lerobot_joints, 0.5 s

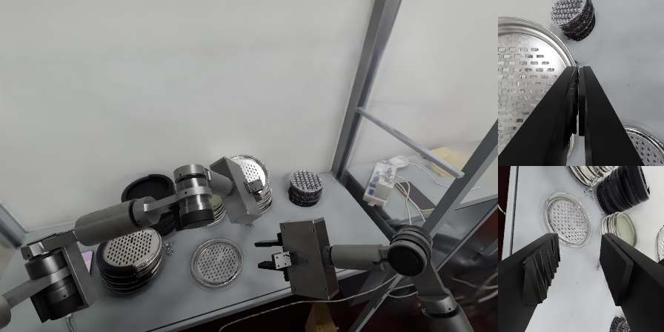R joints 141 -87 -88 -104 36 80 -81, 568 -31 130, 40 69 -60, 73 16 66, 38. L joints 1 86 -37 -79 -26 79 -9, 713 -12 172, 55 -38 -74, -82 -39 -41, 2. Base. Camera 252 2 643, 79 0 -62, 0 -100 0
{"right_j1.pos": 141.1, "right_j2.pos": -87.5, "right_j3.pos": -88.2, "right_j4.pos": -104.2, "right_j5.pos": 35.9, "right_j6.pos": 80.3, "right_j7.pos": -80.9, "right_grip.pos": 53, "left_j1.pos": 0.8, "left_j2.pos": 85.5, "left_j3.pos": -36.7, "left_j4.pos": -79.2, "left_j5.pos": -25.7, "left_j6.pos": 78.7, "left_j7.pos": -8.8, "left_grip.pos": 3, "forward.pos": 0.0, "left.pos": 0.0, "turn_left.pos": 0.0}

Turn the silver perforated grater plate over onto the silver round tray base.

{"right_j1.pos": 140.2, "right_j2.pos": -86.0, "right_j3.pos": -80.1, "right_j4.pos": -102.8, "right_j5.pos": 46.7, "right_j6.pos": 82.7, "right_j7.pos": -80.0, "right_grip.pos": 55, "left_j1.pos": 6.9, "left_j2.pos": 81.6, "left_j3.pos": -31.4, "left_j4.pos": -88.4, "left_j5.pos": -14.9, "left_j6.pos": 75.9, "left_j7.pos": -8.3, "left_grip.pos": 0, "forward.pos": 0.0, "left.pos": 0.0, "turn_left.pos": 0.0}
